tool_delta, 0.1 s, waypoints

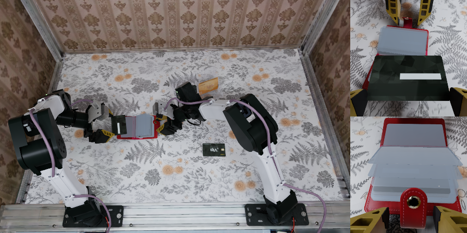R -93 926 505, -83 56 -8, -8 1 100, 45. L -272 863 471, 79 60 14, 20 -3 -98, 84. Camera 947, -3 86 50, 100 3 0

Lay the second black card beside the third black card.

R511501497496495502501 L495511467523479481493
